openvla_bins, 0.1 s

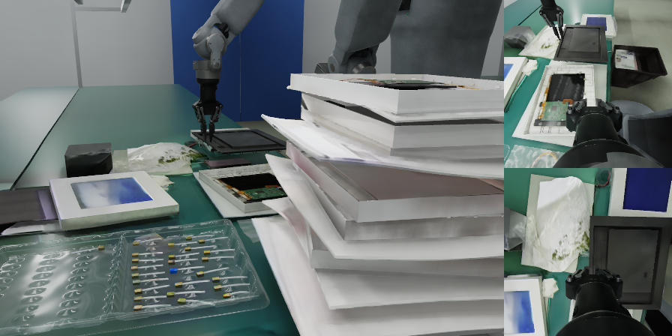R -139 -90 1433, -3 96 27, 91 -8 41, 15. L 148 -30 1213, -25 69 68, 90 -10 43, 28. Camera 396, 0 -96 -27

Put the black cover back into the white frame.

130 132 117 128 128 128 0 128 128 128 128 128 128 71
